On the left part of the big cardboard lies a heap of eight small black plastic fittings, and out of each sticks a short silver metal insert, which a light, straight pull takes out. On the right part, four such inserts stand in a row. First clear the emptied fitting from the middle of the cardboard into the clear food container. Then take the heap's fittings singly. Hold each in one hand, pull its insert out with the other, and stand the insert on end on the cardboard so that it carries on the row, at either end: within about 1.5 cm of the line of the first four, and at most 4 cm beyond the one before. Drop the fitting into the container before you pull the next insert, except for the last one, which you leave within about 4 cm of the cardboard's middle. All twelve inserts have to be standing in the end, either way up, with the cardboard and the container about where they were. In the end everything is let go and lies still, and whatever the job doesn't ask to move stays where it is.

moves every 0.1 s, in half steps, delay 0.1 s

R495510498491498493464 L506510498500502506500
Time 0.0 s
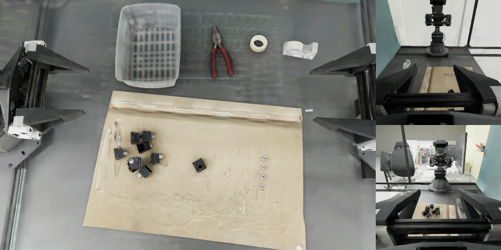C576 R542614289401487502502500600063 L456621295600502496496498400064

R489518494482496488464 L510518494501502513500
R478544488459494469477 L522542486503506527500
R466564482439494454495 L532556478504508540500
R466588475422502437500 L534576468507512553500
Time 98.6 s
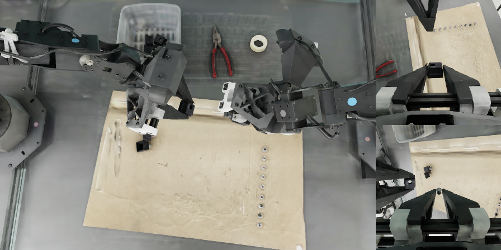C576 R517650292452586518585551485007 L495650296563575480471499404025

R626658480478490416493 L417552628508480551490
R607670486481492430493 L409560636510480554490
R564650493487496460493 L407566636511480556490
R534628494494500481493 L406568637511478558490
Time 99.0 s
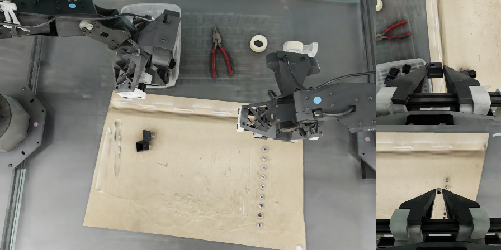C576 R536676289495600506599505489007 L482658317541590490483496401025

R514578498498502494493 L420560614510482550490
R510540498 L433550593509486542490
R508516499 L459532556506492526490
R508510499 L476520530502496514490
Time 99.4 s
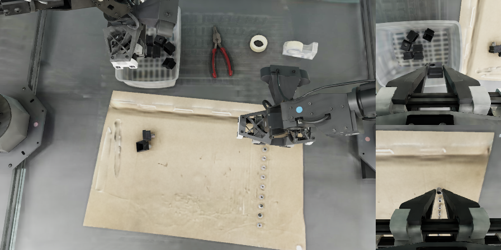C576 R538688289499600504599502490007 L469667336516599499495500400025

R511508500 L489514511500498506490
R510508498 L493510505
R510508498 L494510502
R506504500 L494510502
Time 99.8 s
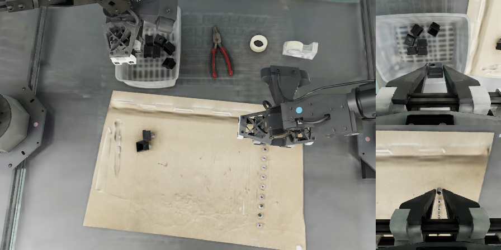C576 R539688289499600504599501490007 L468667338514599500496500400025

R504502498 L494510502
R504502500 L494510502
L494510502
L496506502
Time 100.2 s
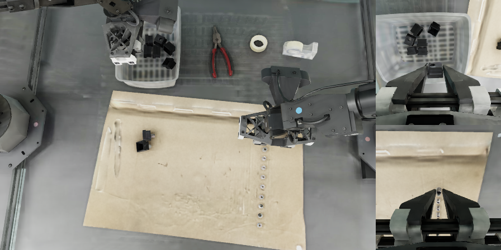C576 R539689289500600504599500489007 L468668338513599500496500400025

L496506502
L496504502
L497504499
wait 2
R499508498 L497518499
R499516498 L495534498
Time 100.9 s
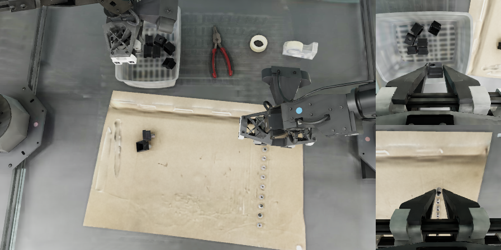C576 R539689289500600504599500489007 L467669339513599500496500400025

R499528498 L493558499
R498534496 L491572499
R498530496 L493568499
R498524496 L496556500
